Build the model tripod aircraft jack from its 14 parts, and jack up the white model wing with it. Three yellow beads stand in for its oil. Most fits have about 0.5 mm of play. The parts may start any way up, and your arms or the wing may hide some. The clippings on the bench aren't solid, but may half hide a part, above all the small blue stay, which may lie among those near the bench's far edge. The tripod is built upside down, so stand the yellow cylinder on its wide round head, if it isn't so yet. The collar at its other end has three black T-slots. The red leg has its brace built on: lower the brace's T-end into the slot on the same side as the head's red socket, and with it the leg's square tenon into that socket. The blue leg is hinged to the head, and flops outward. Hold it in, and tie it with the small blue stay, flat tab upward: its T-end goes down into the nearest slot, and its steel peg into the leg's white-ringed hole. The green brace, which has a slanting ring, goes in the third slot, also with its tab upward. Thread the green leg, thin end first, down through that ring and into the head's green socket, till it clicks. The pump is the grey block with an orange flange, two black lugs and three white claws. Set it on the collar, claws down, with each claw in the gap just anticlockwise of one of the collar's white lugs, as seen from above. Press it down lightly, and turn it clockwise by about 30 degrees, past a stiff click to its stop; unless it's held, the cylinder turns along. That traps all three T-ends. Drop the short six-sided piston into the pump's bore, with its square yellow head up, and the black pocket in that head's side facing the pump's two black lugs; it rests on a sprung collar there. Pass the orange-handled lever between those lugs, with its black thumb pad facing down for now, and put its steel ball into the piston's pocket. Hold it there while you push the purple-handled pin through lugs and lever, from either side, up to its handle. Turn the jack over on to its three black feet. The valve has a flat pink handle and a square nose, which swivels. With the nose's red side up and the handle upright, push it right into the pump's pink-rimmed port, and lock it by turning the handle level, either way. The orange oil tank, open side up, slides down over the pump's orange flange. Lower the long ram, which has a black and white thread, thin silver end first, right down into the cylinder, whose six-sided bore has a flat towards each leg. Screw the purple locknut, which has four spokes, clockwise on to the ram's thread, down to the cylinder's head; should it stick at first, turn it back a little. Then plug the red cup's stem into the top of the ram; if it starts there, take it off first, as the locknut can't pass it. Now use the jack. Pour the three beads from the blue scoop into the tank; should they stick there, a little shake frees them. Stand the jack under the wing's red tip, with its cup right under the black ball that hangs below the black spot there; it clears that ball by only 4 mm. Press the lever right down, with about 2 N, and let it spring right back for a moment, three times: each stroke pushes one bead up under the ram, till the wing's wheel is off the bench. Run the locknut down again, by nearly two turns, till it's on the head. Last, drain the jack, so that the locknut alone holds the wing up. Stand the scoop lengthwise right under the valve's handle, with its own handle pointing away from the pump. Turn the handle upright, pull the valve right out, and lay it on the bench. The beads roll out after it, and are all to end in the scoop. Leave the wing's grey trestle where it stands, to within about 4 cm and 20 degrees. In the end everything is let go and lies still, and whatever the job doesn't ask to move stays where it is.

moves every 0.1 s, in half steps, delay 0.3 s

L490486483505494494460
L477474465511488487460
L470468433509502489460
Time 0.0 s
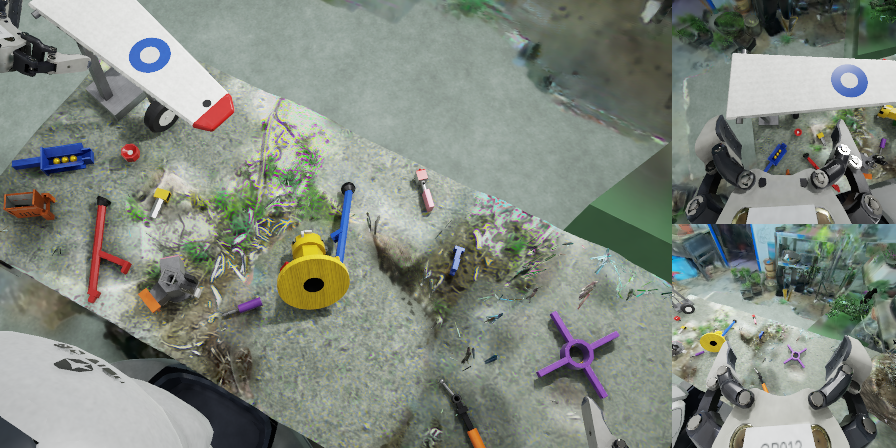C569 R576646266512527596599500487126e523682169 L412671384554558561575500434126e337678293

L465470412501518492460e462492419
L474476418494530502461e444462456
L483484431490536514475
L497490441488538518490
L505492448487538519500e446424531
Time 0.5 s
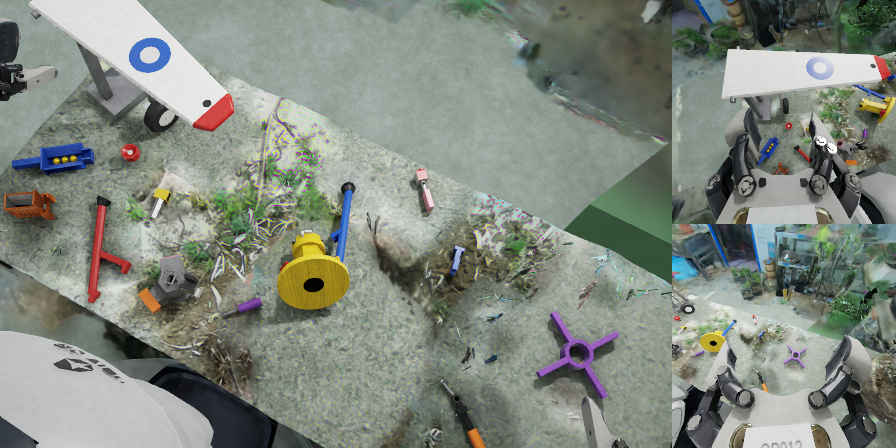C569 R576646266512527596599500487126e523682169 L408665369563551558570496428061e334679282

L514496451487540519500e442406539
L515504452486540522500
L522510452485538523500
L527510451486538522500e473390556
L533516450487540524500e480368558
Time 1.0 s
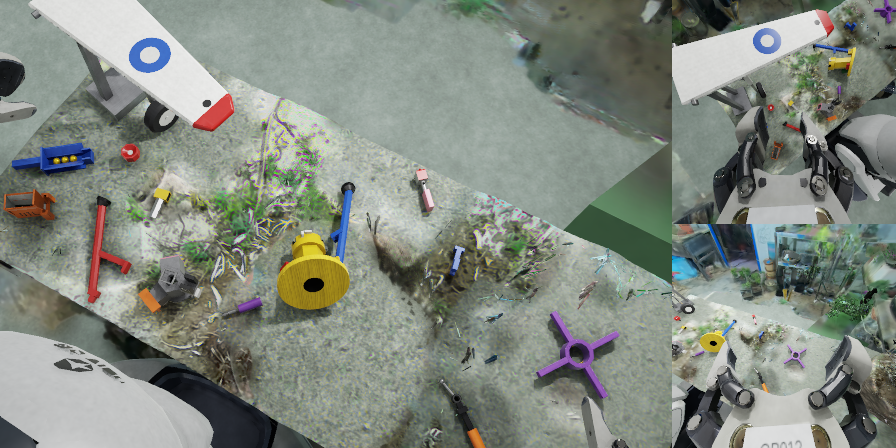C569 R576646266512527596599500487126e523682169 L410663353570566526540494409044e321661287

L536524450485540528500
L548534446485538530500
L552540446488536531500
L558552444489534533500
L563560443490532534500
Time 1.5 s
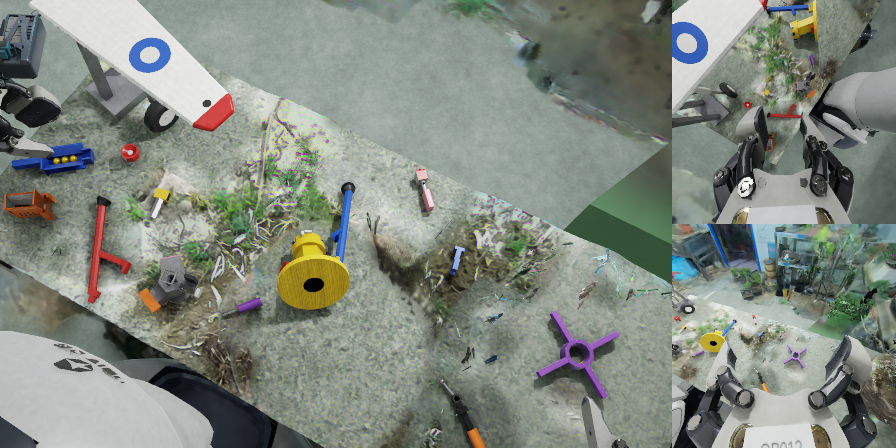C569 R576646266512527596599500487126e523682169 L419666340559580493508486401044e320632302

L568566447493526535500
L576564451495520531500
L579564456497514527500
L581564459497508524500
L583564465496502522500
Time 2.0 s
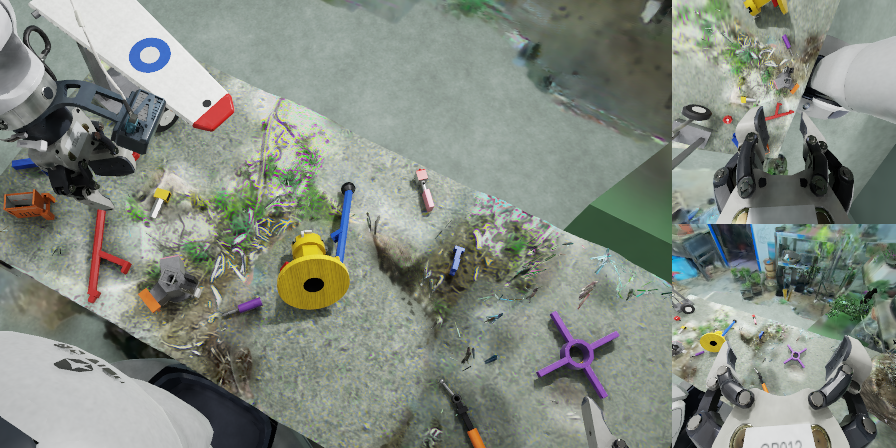C569 R576646266512527596599500487126e523682169 L436679326532591474487477404044e347592320

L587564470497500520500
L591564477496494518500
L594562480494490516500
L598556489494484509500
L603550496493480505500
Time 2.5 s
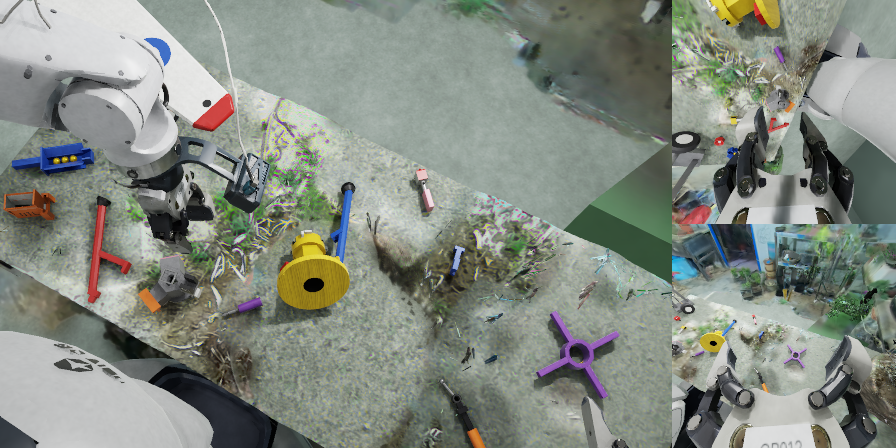C569 R576646266512527596599500487126e523682169 L457694317512595470490471405044e384590329

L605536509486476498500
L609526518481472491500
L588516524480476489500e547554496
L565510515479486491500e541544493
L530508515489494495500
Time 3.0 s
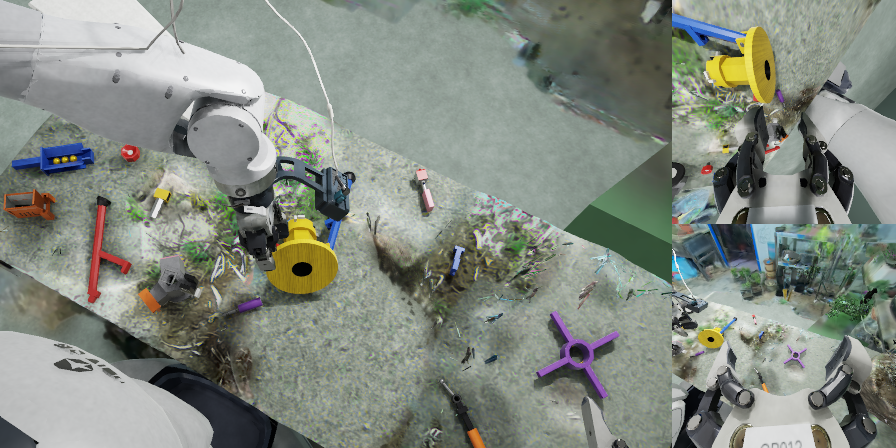C569 R576646266512527596599500487126e523682169 L482706317514592464507463408044e408603331

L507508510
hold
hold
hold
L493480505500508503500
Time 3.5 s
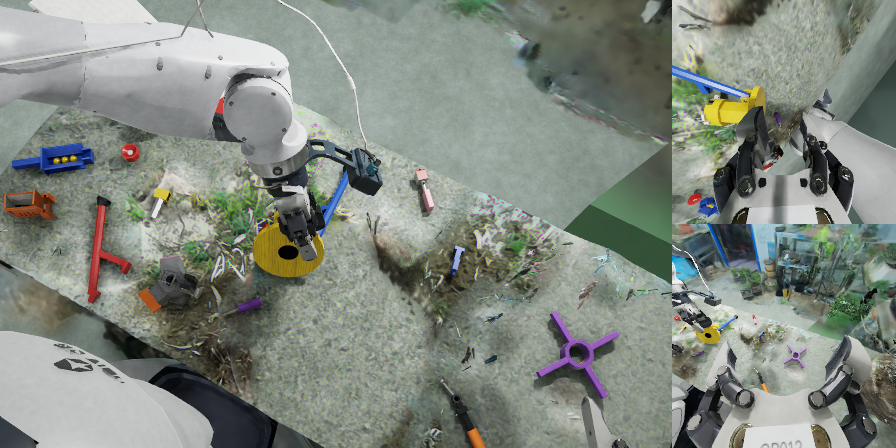C569 R576646266512527596599500487126e523682169 L493707319522587455513452413044e415611330

L489460513499516506500
L485468530499516508500
L479490537498512511500e525508487
L477506536498508514500e530512486
L477508533502506513500
L487506524502504506500
L497506517
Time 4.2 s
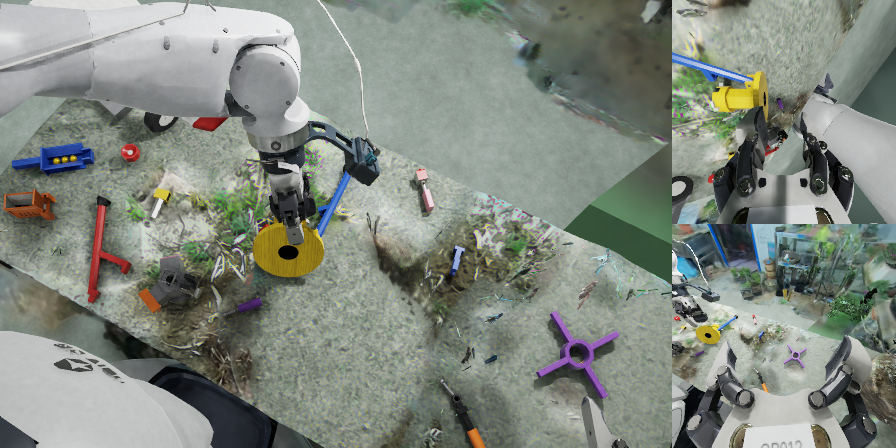C569 R576646266512527596599500487126e523682169 L488703324510587451507450414044e417612329

L500508514502504499500e519504489
L503510515e520498486
L500508517504502499500
L500506517
L499506513500502497500
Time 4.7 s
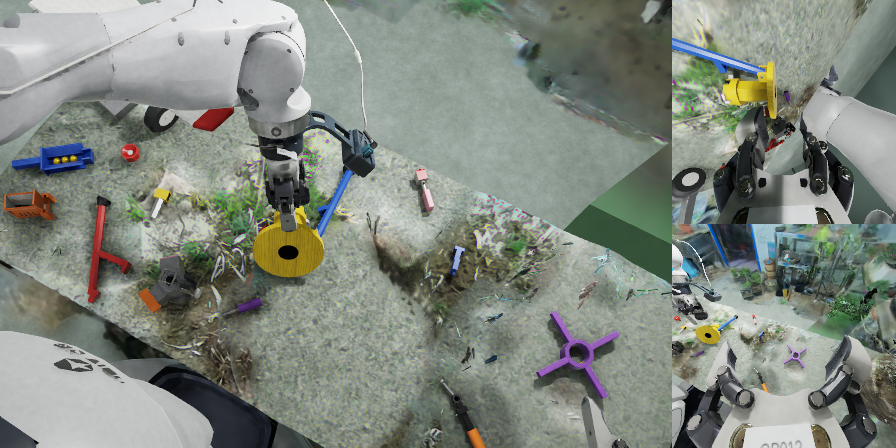C569 R576646266512527596599500487126e523682169 L486704329505587451505451413044e421615327

L499508513502504499500
L500506510e511502492
L501504504e511498492
L498502504
hold
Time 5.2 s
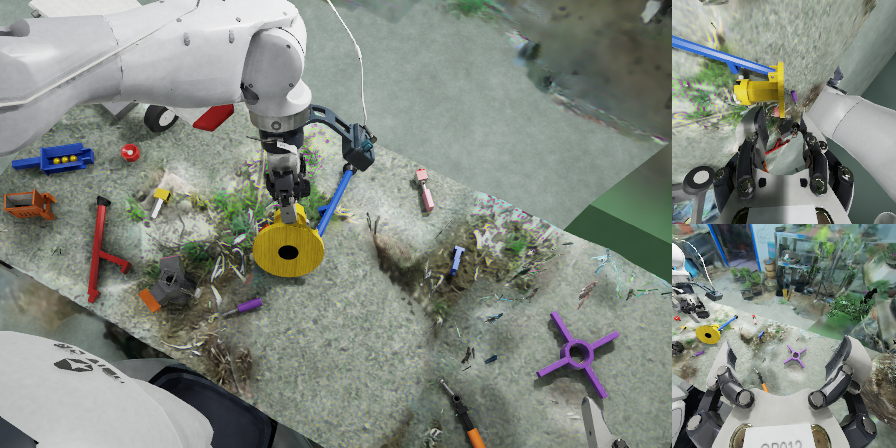C569 R576646266512527596599500487126e523682169 L486706332505588452503452412044e422616326

hold
hold
hold
L502520489500500500479
L502540479501502502479
L498534480500502503487
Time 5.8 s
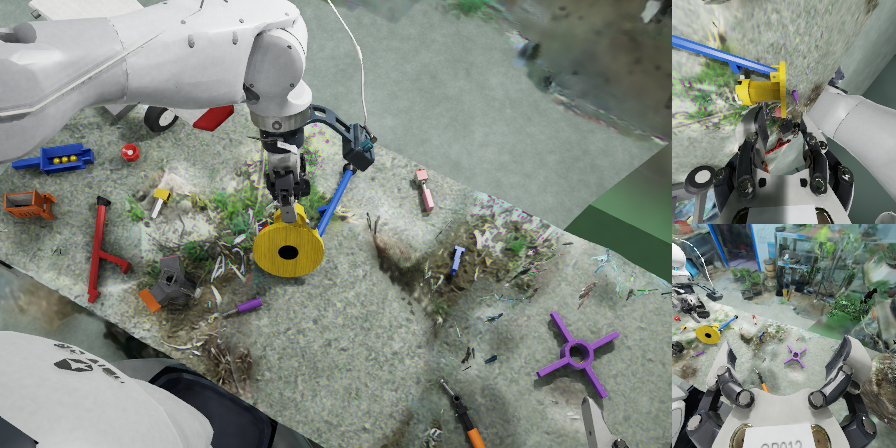C569 R576646266512527596599500487126e523682169 L486706333505588453503453412044e424616325

L498522487
L498516494
L497520490
L497520490
L498514494501500502476
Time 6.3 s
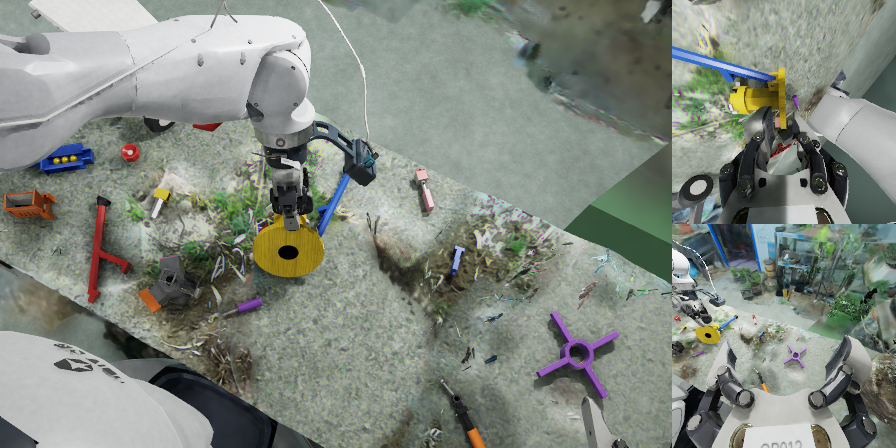C569 R576646266512527596599500487126e523682169 L487712330505588453502453412024e425618324

L498506497501500502477
L499502498500500500488
L499502498498500501492
L500502500500500500492
L500502500500500500492
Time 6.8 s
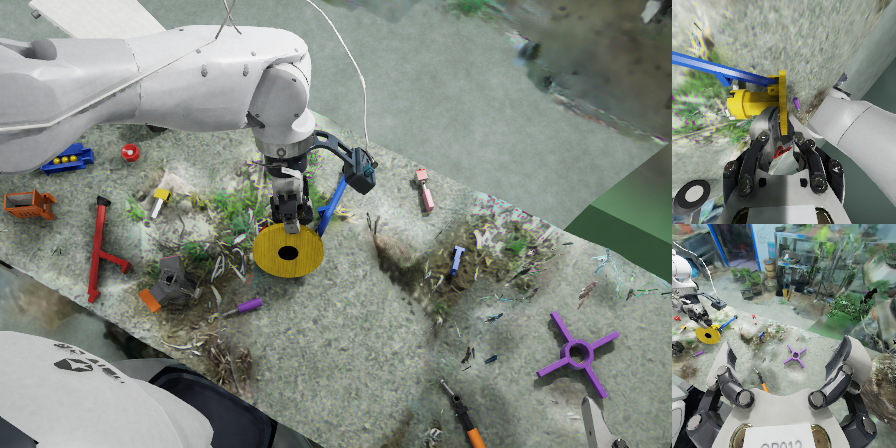C569 R576646266512527596599500487126e523682169 L486715328504588453502453412009e426618324

L500486500
L500472500
L501460502
L504456502
L503472500
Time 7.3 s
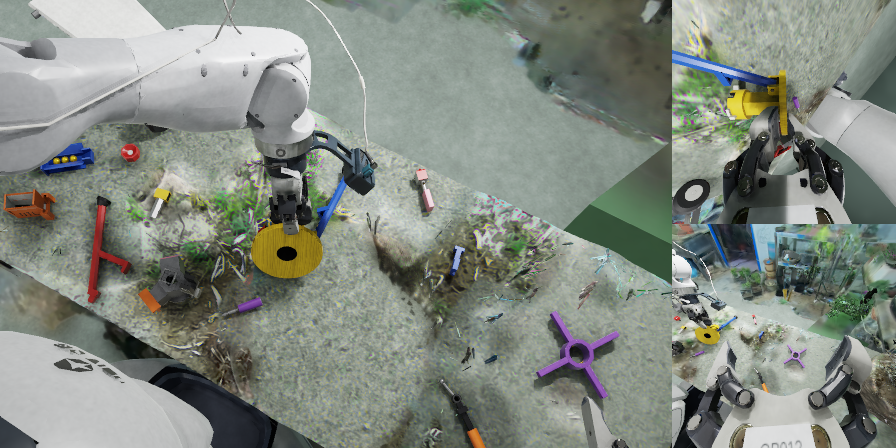C569 R576646266512527596599500487126e523682169 L486714328504588453502453412009e426618324

L503488500
hold
L501496502
L501496502
hold
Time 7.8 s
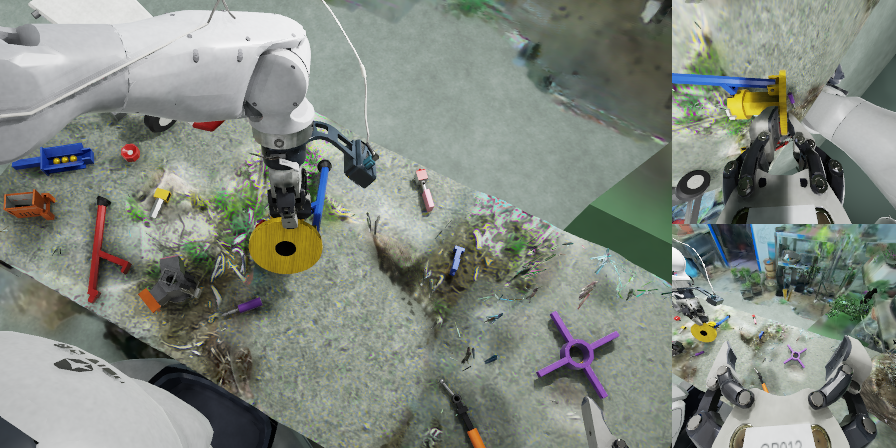C569 R576646266512527596599500487126e523682169 L486708328504588453502453412009e424613324

hold
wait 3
L495494489508504494492
L489490478516508488492
L462476468526510491492
L440466464534506496492
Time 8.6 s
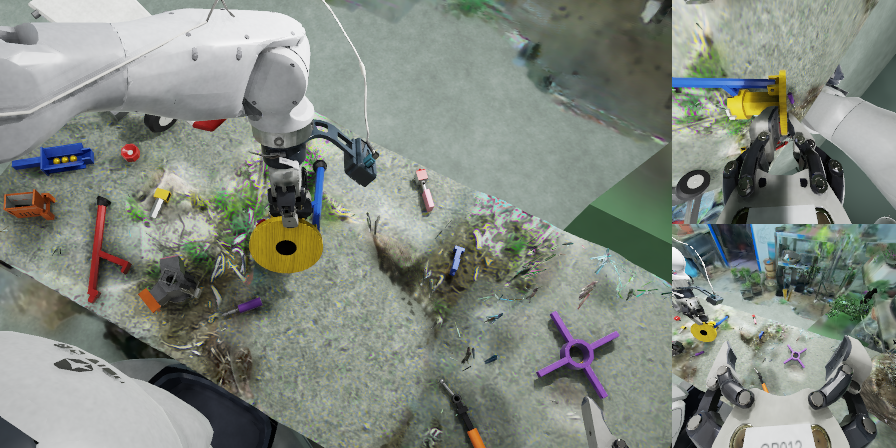C569 R576646266512527596599500487126e523682169 L486707328505589454502454411009e424611323

L441462478530516491492
L451464493525528487492
L463472504522530482492
L471476504521532481492
L473480504518534480492
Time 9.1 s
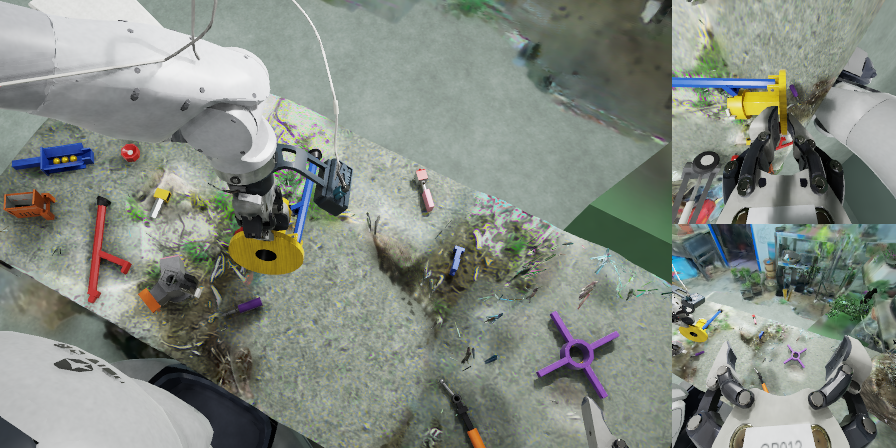C569 R576646266512527596599500487126e523682169 L478701322511596475487477404009e417588317

L476482505517534478492e446474507
L478486503517534478492e440482513
L480486499515534477492
L482488498513534476492
L481490501513534476492
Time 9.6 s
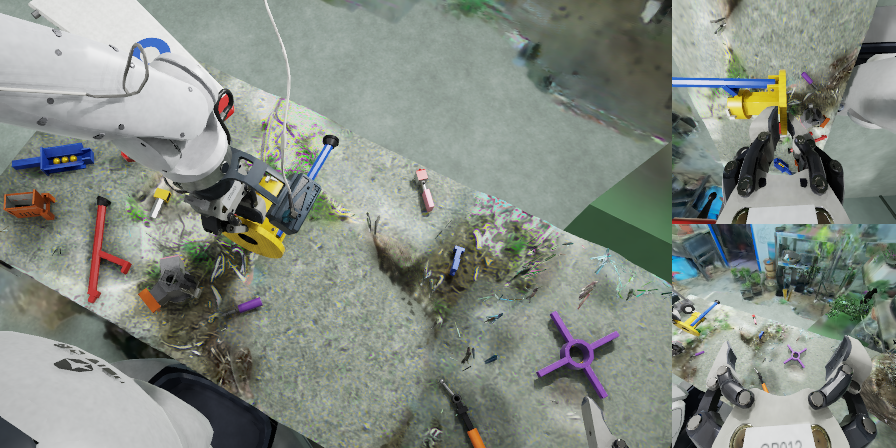C569 R576646266512527596599500487126e523682169 L472695324523597488456500410009e405578314

L481494504513534476492
L480494502511532475492
R480504507497494502460 L478496503511532475492
R458506513495486506460 L480496502511532475492
R431516527488476511461 L481498504510530473492
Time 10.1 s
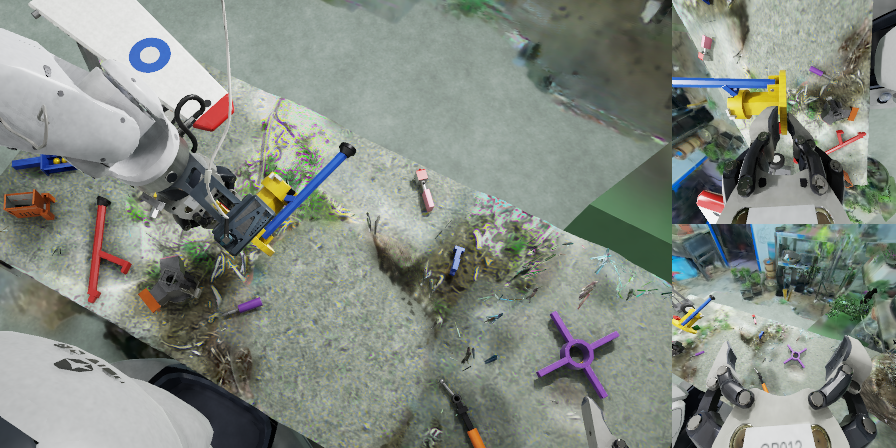C569 R576646266512527596599500487126e524682169 L468692324541591490432524431009e391576318

R416526540482468516480 L481498504509530471492e443524523
R410534546477468519492e537448483 L480504502509530471492e446530524
R410536546475472520500e541440485 L480504502509530471492
R410540546471474521500 L478506501509528471492
R410540546468476520500 L480508502508528470492
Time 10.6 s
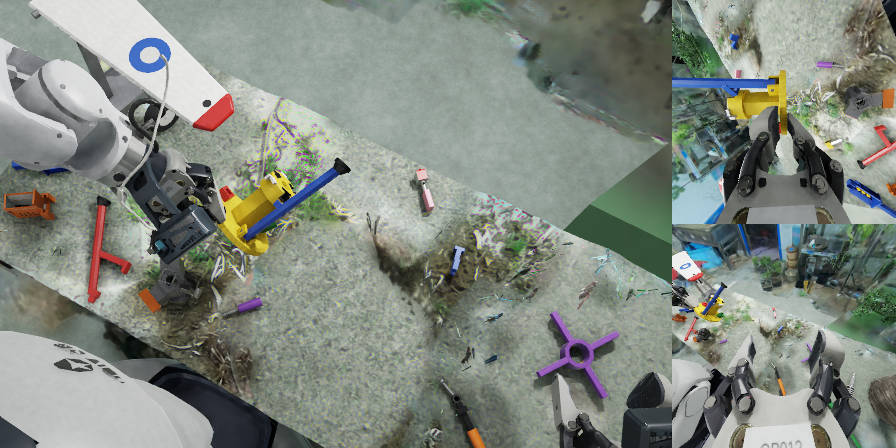C569 R561649272492535593599509505076e528677168 L464691325559579485424549458009e378579322

R413540547466480517500 L481510504508528470492
R413540547466482517500 L480512507510526469492
R410542546463484517500 L481514504508526467492
R412542545460488516500 L480516502507526468492
R415542546458490513500 L478524503507526468492
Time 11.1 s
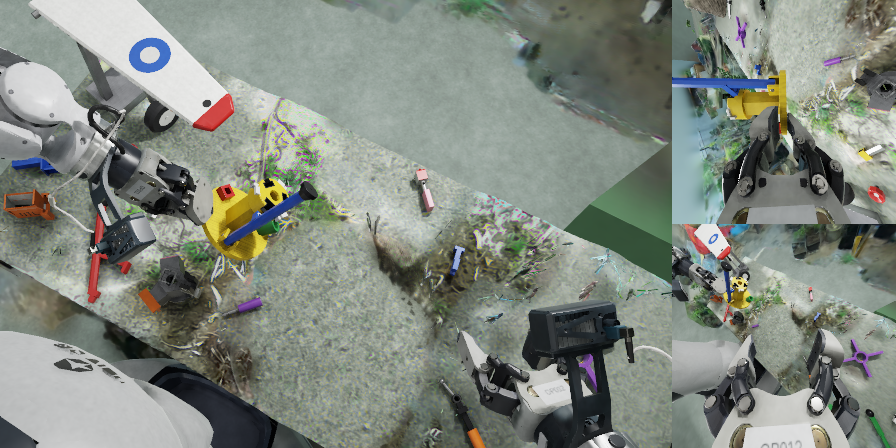C569 R539658284466554577593530519076e540660170 L460691325574562473433573485009e370588327

R416544545458492510500 L476530505504526468492
R419546545457494508500 L493548497512526479492
R421548544456496507500 L513564491523526491492
R421548544456498504500 L531554478522520497492e546532516
R419546545457498501500 L535540477517512500492e535522512
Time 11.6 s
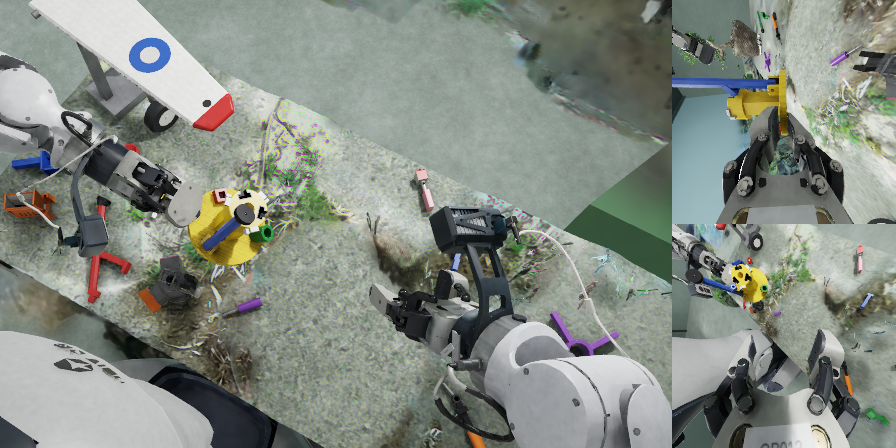C569 R517667296452570552586549513076e553634187 L456695325581542458456590506009e368600334

R419544545457498498500 L523520484509506499492
R420544547458500496500e470464651 L509506491
R420546547458502493500e456480649
R415546546459502495500
R432540536471500494500
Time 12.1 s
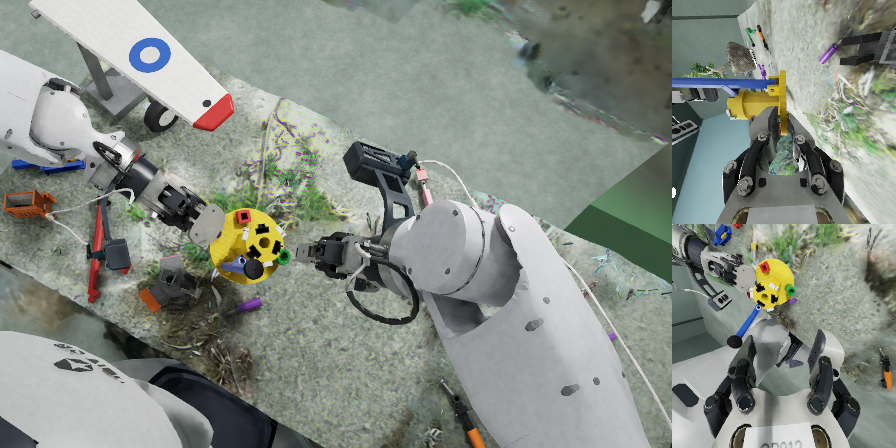C569 R496677307450584521585553494076e553612220 L461705322576546455461589524009e376607337

R449534529481500494500
R476518515492500499500
R491506504
hold
hold
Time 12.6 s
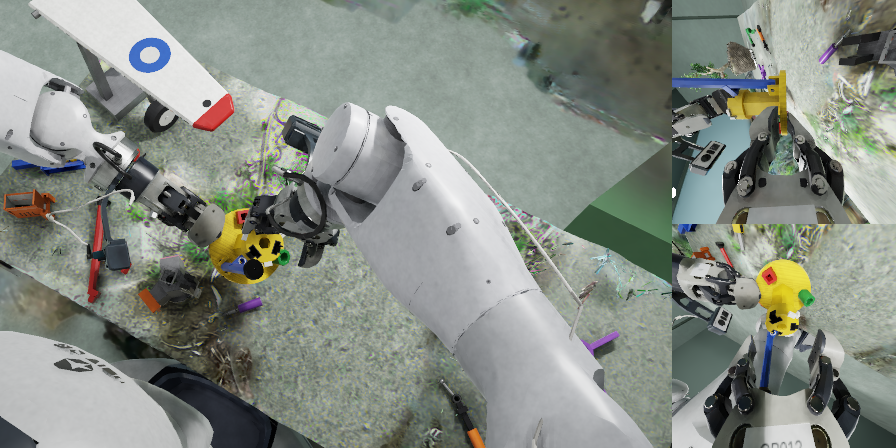C569 R480687316454589499587545480076e542609248 L461705322576546455461589524009e376607337

hold
R491512501500500500493
R487522502500502500493
R483524500497502500495
R487518499
R490514500
R493512500
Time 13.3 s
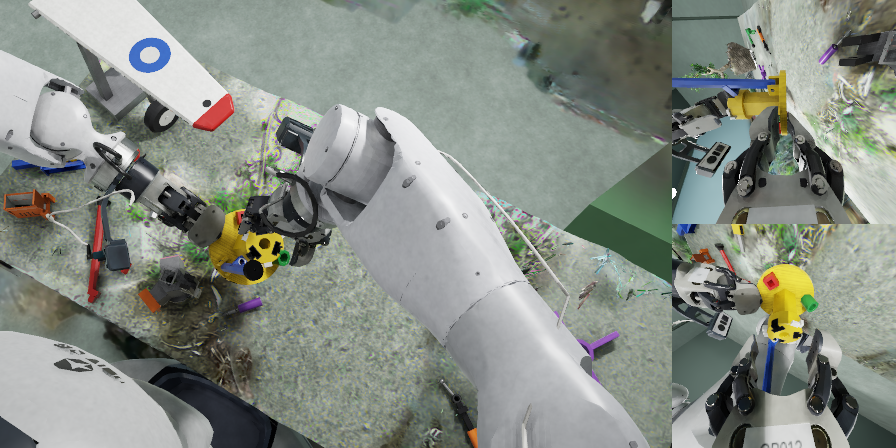C569 R478690317454589499587545479070e541611250 L461705322576546455461589524009e376607337

R494512499
R493512497
R493512497e492492506
R493512497e490490507
R497510500
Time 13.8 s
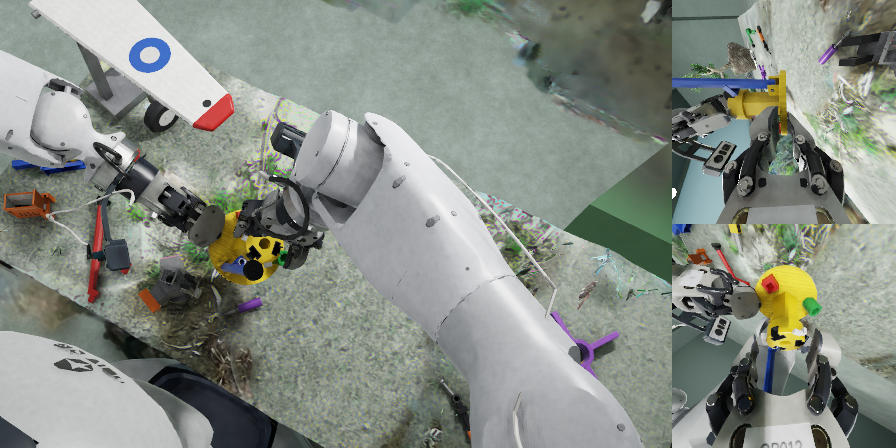C569 R476693317454589499587545479069e541612252 L461705322576546455461589524009e376607337

R498504501502500499460
R500502500502500499460
R499500498500498500460
R499500498500498500460
R499500498500500500460
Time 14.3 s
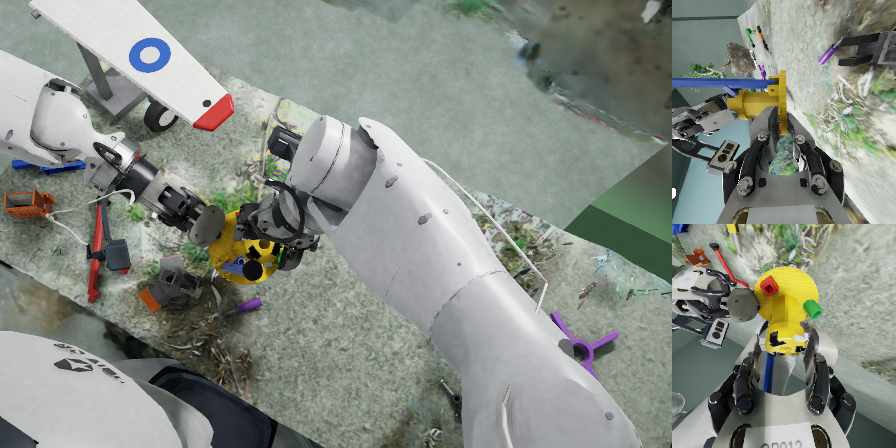C569 R475695317454589499587545479061e539611253 L461705322576546455461589524009e376607337

hold
hold
hold
hold
L500500500500498500514
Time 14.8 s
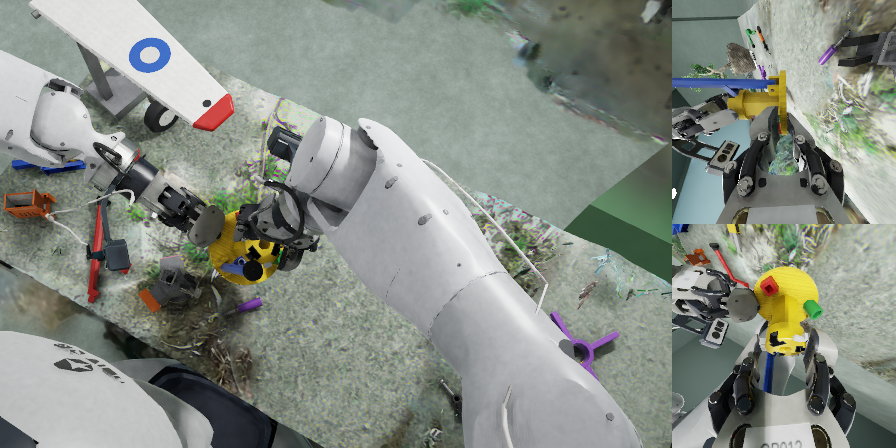C569 R475695317454589499587545479061e539611253 L461705322576546455461589524009e376607337

L500500500500498500513
L498500501500500500510
hold
hold
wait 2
L487494506
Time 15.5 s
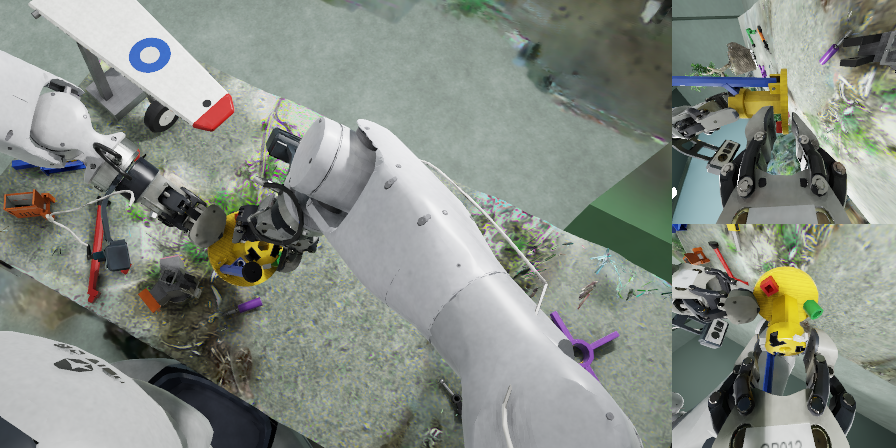C569 R475695316454589499587545479061e539611253 L462705322577546455461589524020e376607337

L476488512
L474486516
L486492508
L489494505
L486494505
L486494508e475500496
L489494505e476502497
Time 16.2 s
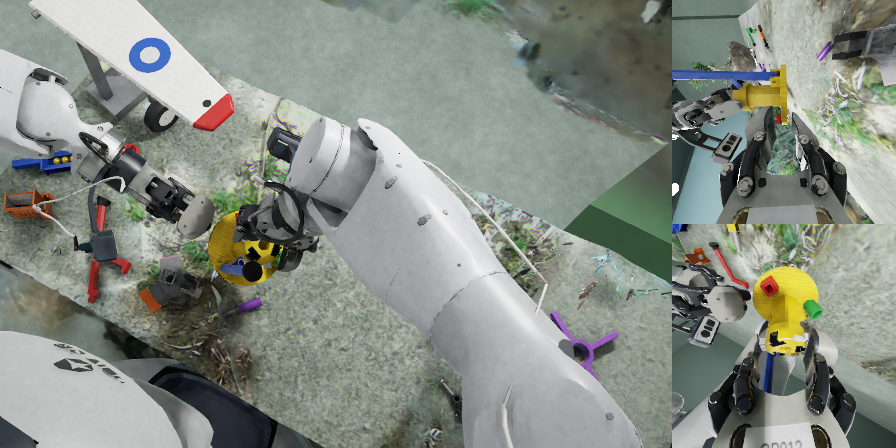C569 R475695316454589499587545479061e539611253 L458702324577546455461589524020e372605336

L492492506
L491492504
L489494505
L492498503
hold
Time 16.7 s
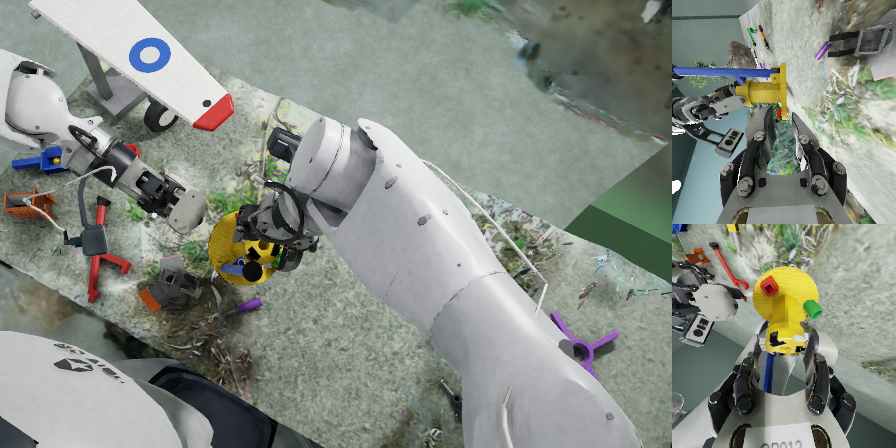C569 R475695316454589499587545479061e539611253 L455701326577546455461589524020e368605336

hold
hold
R515498507495504493490
R529498514490510490490
R555516525483516480490
R572534532479520473490
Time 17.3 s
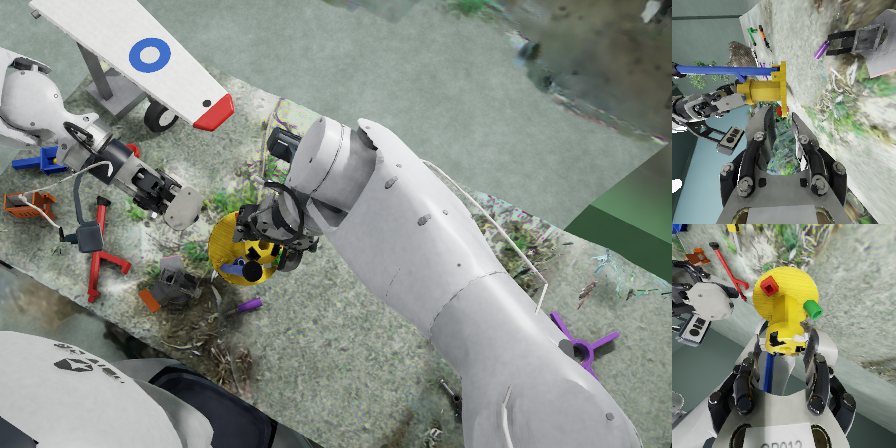C569 R475695316455589499587544478061e539611253 L454700326577546455461589524020e367605335

R580550536478522472490
R579558535478522472490
R576566532478522472490
R571570531479522473490
R555564522483516480490
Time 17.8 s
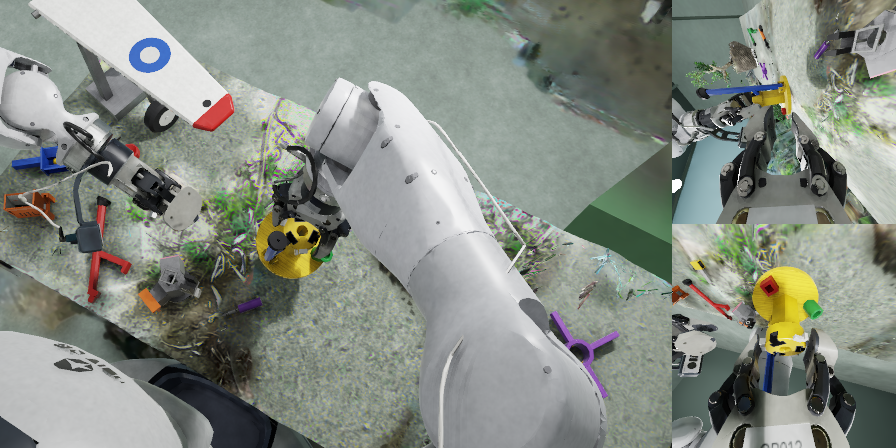C569 R490701323471595489588522459061e531612261 L454700326577546455461589524020e367605335

R538554515488510486490e453534538
R519530506493504493490e469514522
R513512501
R506502498
hold
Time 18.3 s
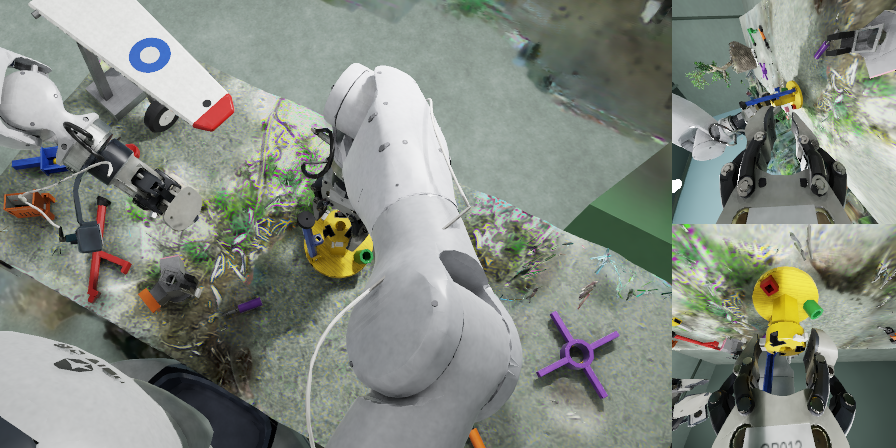C569 R502715329485596478584501445061e520621272 L454700326577546455461589524020e367605335

hold
hold
hold
hold
hold
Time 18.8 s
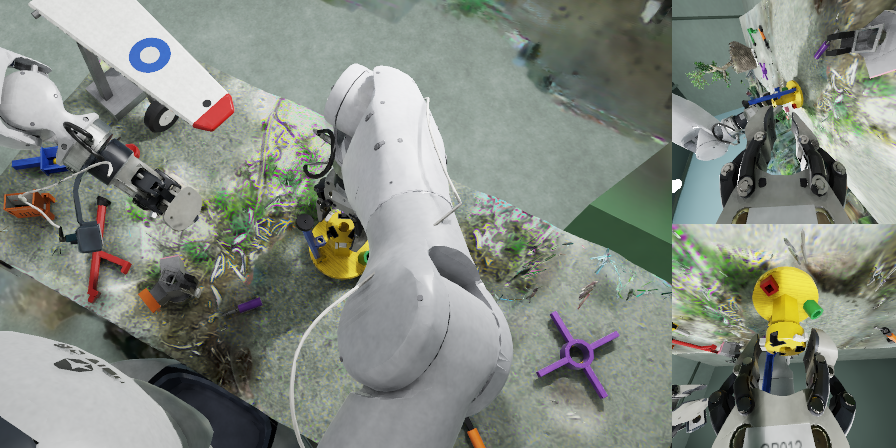C569 R503716329486596477584499445061e519621273 L454700326577546455461589524020e367605335

hold
hold
hold
hold
hold
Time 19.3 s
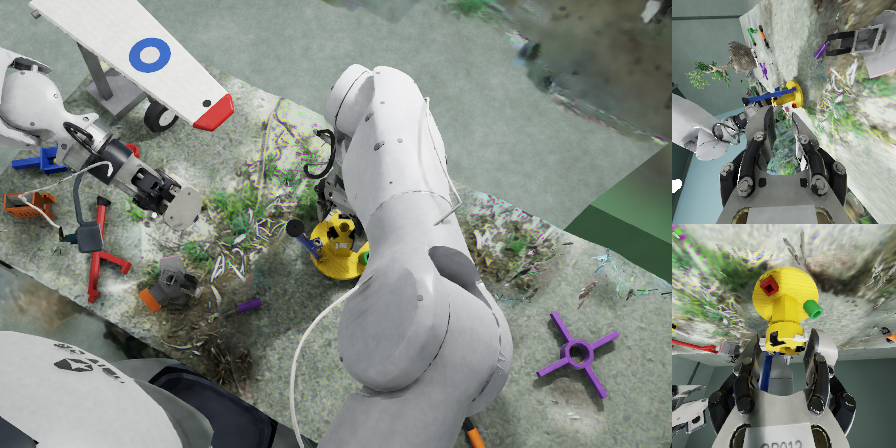C569 R503716329486596477584499445061e519621273 L454700326577546455461589524020e367605335

hold
hold
hold
hold
hold
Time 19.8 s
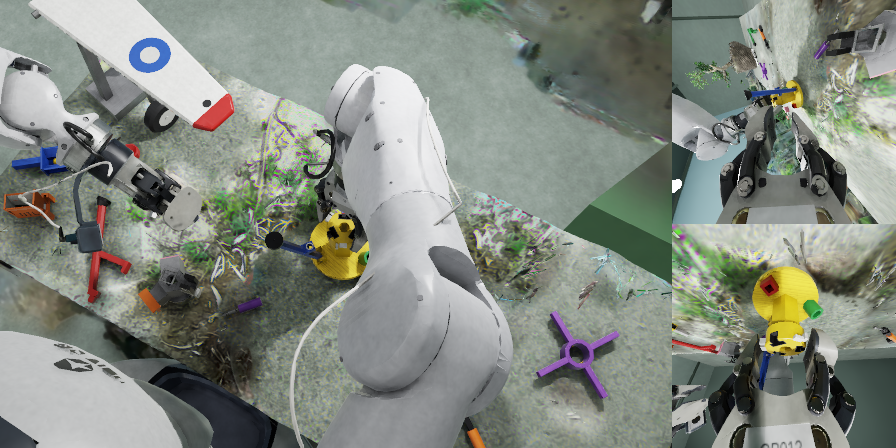C569 R503716329486596477584499445061e519621273 L454700326577546455461589524020e367605335

hold
hold
R500504500
R500508500503502500490
R500512500
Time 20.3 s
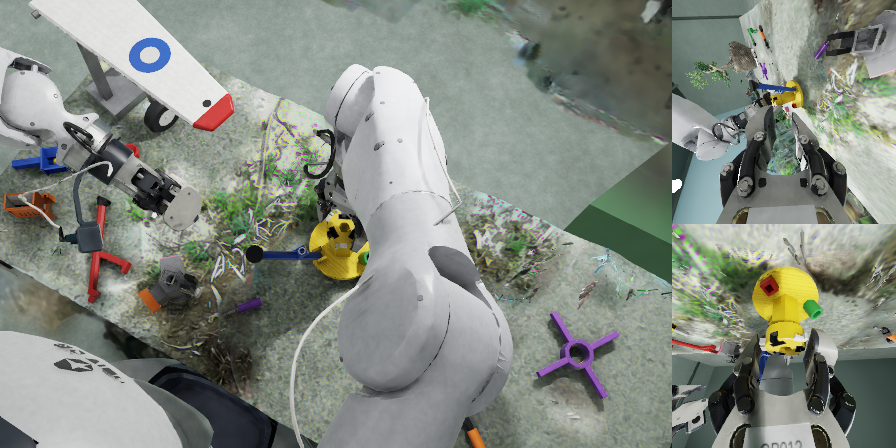C569 R503716329486596477584499446061e519621273 L454700326577546455461589524020e367605335

R496510498e489496505
R494510499e483494507
R504510499
R504510499
R498510501
R498508501
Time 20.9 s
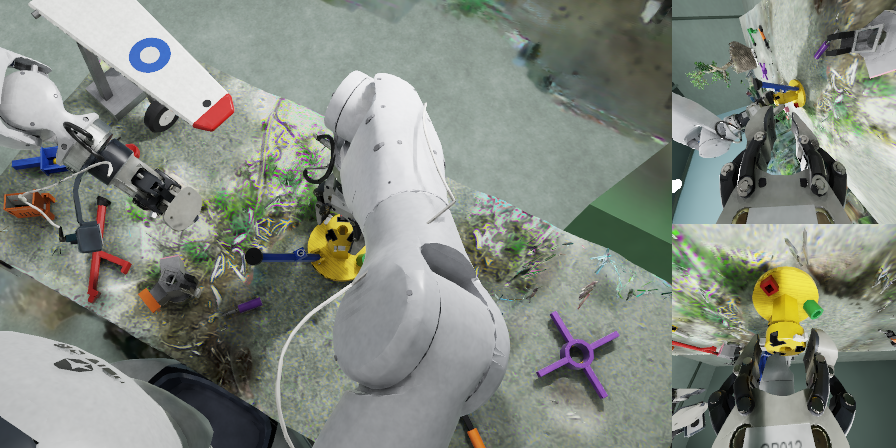C569 R503718329486597478583500445061e518621273 L454700326577546455461589524020e367605335

R498506501
R498506501e486494505
R498508501e485494506
R506506501
R500500500
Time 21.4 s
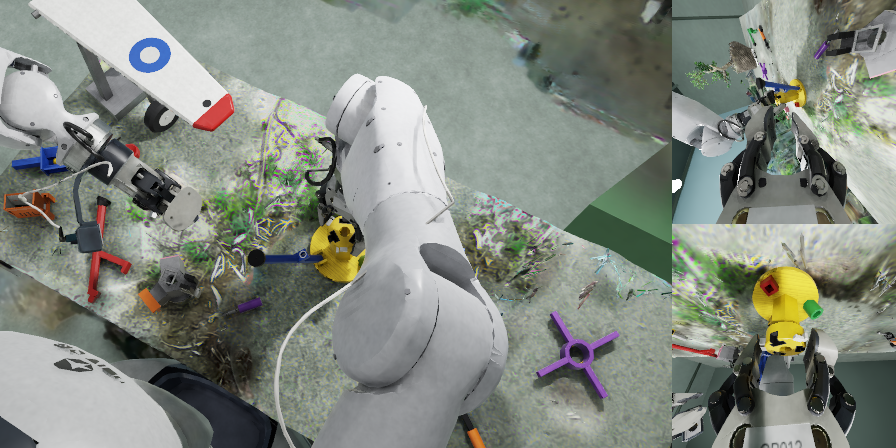C569 R503720329485597478583500445061e518621274 L454700326577546455461589524020e367605335

R500500500
hold
hold
hold
R500500500500500500514
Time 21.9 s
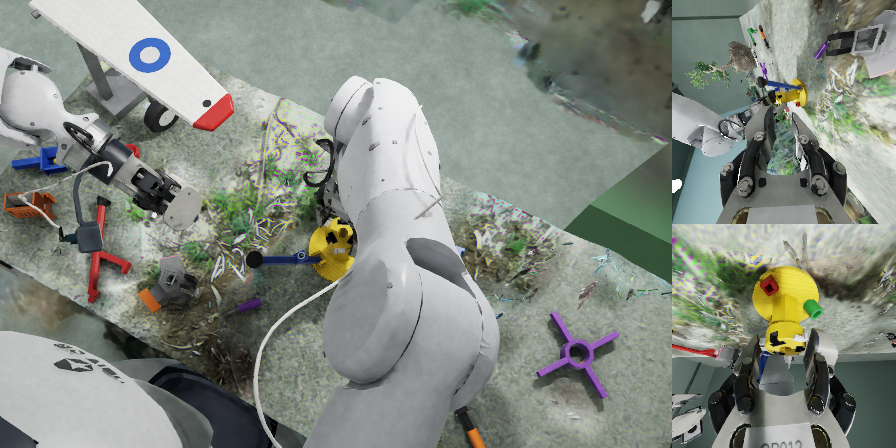C569 R503721329486597478583500445061e516620274 L454700326577546455461589524020e367605335

R500500500500500500514
R498500501500500500512
hold
hold
hold
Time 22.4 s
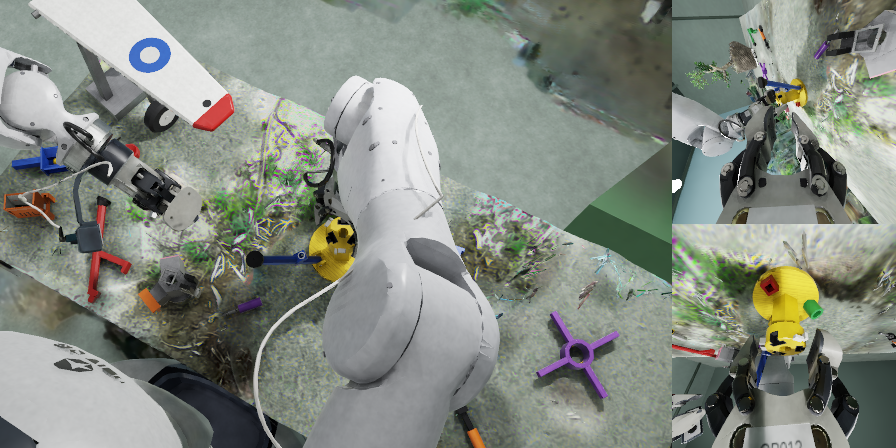C569 R503720329486597479583500445073e516620274 L454700326577546455461589524020e367605335

hold
R502482503
R506462508
R510450515
R512450516
R507470510
R506488505
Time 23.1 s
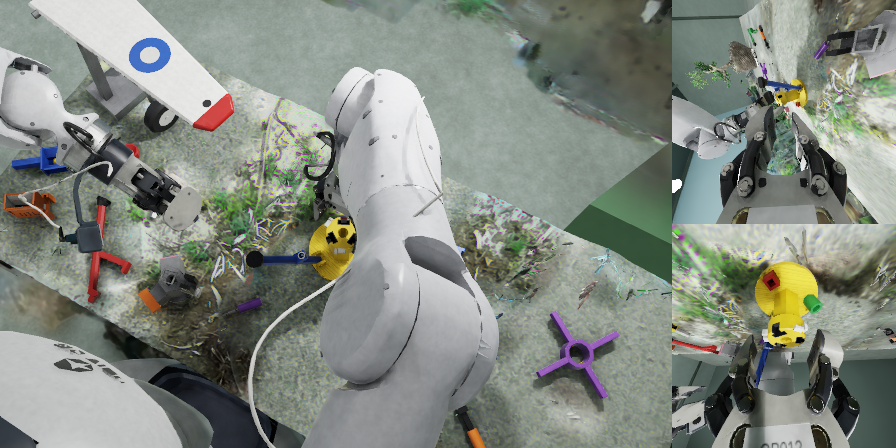C569 R503716329485596478583500445074e515619274 L454700326577546455461589524020e367605335

hold
hold
R512492499508492501500 L480480509496496498526
R522484497517484503500 L457462518490492497526
R539480492532474504500 L434456532486482500517
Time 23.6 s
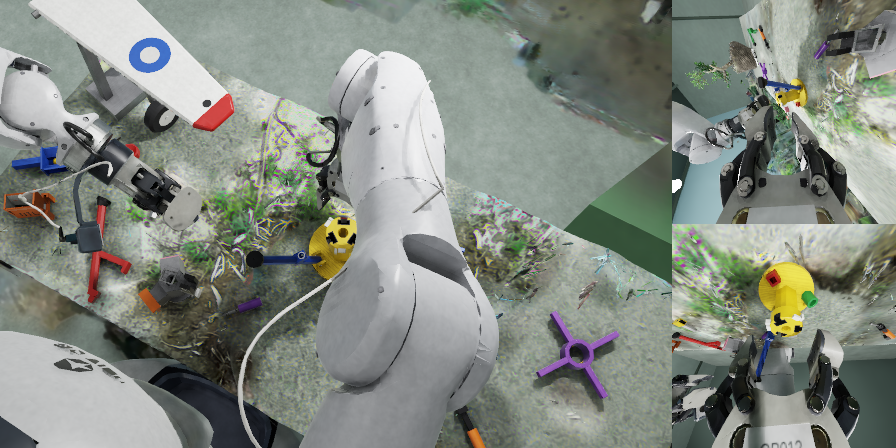C569 R504711331486597478583500445074e516615273 L454700326577546455461589524020e366604335

R547480486542464504500 L422456536481476504500
R548482478542462504500 L436470528474464509500e408494453
R545486478542462504500 L458484520470452514500e418496453
R548492478542462504500 L471490511468450518500
R550494477542462504500 L473492510468452518500
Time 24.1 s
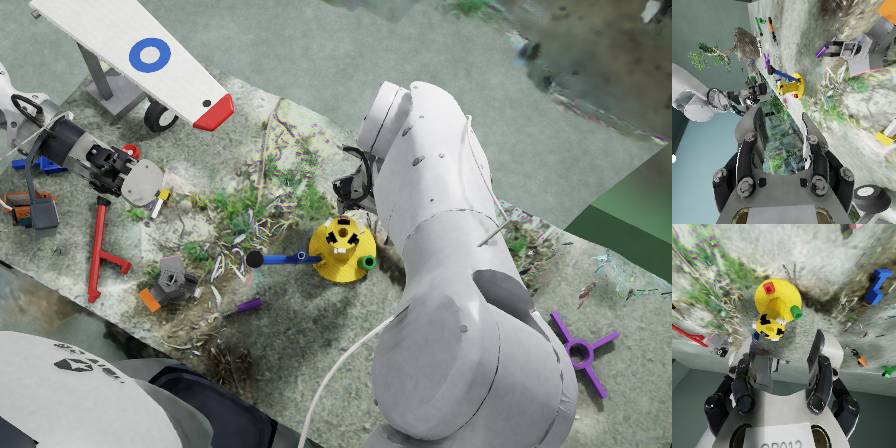C569 R513708330486599500593513466074e526607262 L440692332582542460457590507046e352601329

R550496477543462506500 L473494507469452519500
R551498479543462506500 L473498507471452521500
R551500479542464504500 L475500503472454522500
R551502479542464504500 L475502503470454524500
R549504480543464506500 L475502503471454525500
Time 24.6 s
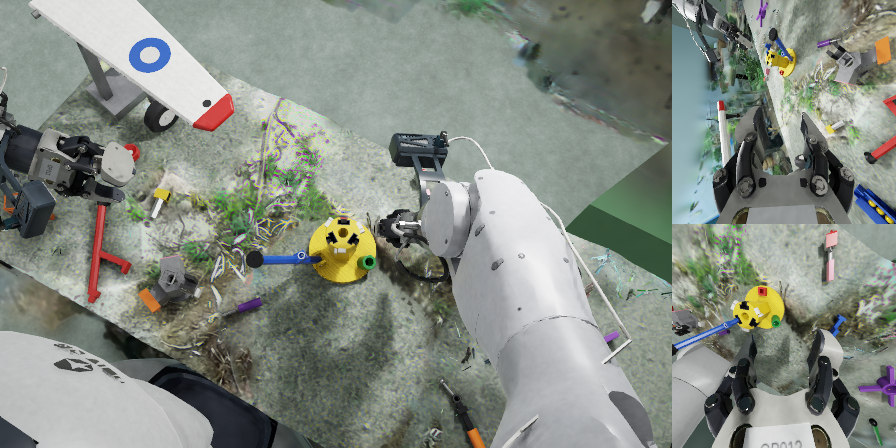C569 R526706326477591533597521510074e542603242 L433690336586548486450577461046e338597318

R552506483543466506500e545564439 L475504503472454527500
R552512483542466504500 L477506499471456525500e502470472
R548512488543464506500 L479506498471456525500e500478476
R537516493533472506500 L480506499473454524500
R529520496523482505500 L483506500476456525500
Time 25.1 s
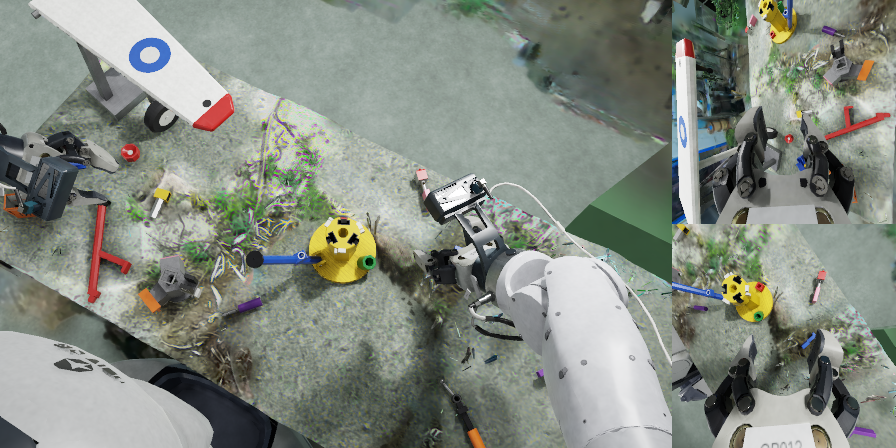C569 R538707321458572555585511551074e553613226 L426692338575566506462551423046e338586310

R514512500512492504500 L483508497475456523500
R507506500 L484508499475456523500
L483510497475456523500
Re495486513 L484510499475454523500
Re494484516 L484512499476452522500e512508521
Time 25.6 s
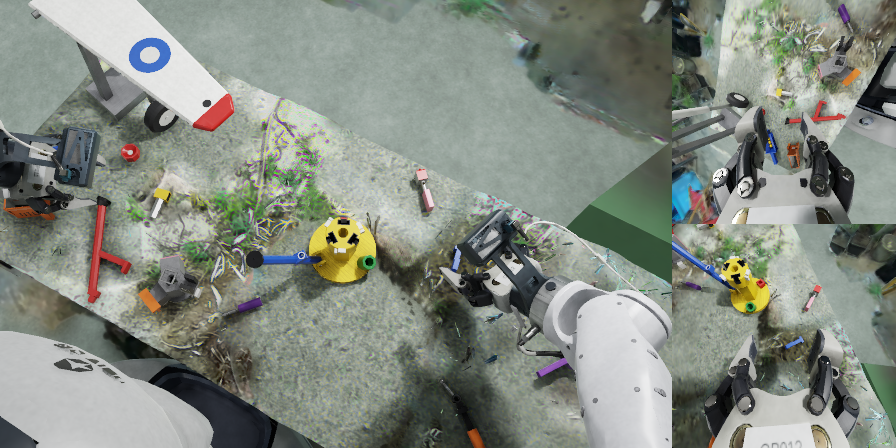C569 R545710320445558560574501567074e557625223 L420695338553583516493523403046e340582307

L486514500478452521500e511514526
L488516496477450516500
L487518499477450516500
L486520500480450517500
Re494486516 L486520500482448516500
